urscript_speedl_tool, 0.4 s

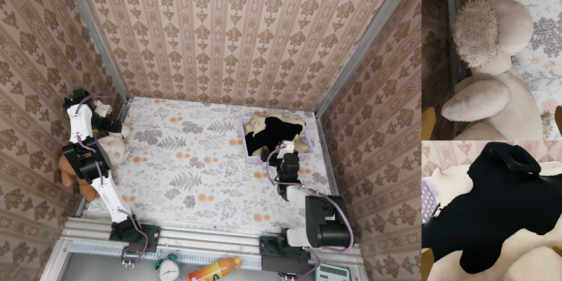R 318 836 486, 5 35 94, 100 4 -6, 97. L -479 815 573, 2 97 23, 100 -1 -4, 98. Camera 962, 1 84 54, 100 -1 0

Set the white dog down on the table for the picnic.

speedl(in_tool([0.000, 0.000, 0.000, 0.00, 0.00, 0.00]), a=5) # right
rq_move(0) # right
speedl(in_tool([-0.004, -0.007, 0.097, 0.00, 0.00, -0.08]), a=5) # left
rq_move(0) # left
